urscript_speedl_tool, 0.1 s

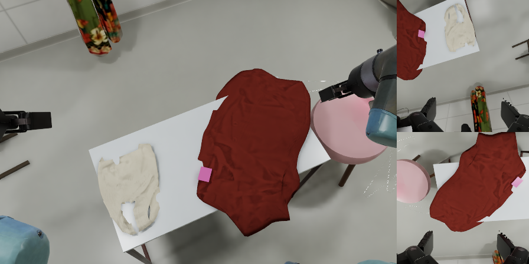R 358 771 471, -9 94 32, -95 2 -31, 87. L -318 563 284, -1 88 47, -100 2 -5, 88. Camera 1335, 0 91 42, 100 0 0

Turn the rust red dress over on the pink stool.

speedl(in_tool([0.018, 0.209, 0.429, -0.07, 0.21, -0.42]), a=5) # right
rq_move(1) # right
speedl(in_tool([0.000, 0.000, 0.000, 0.00, 0.00, 0.00]), a=5) # left
rq_move(0) # left
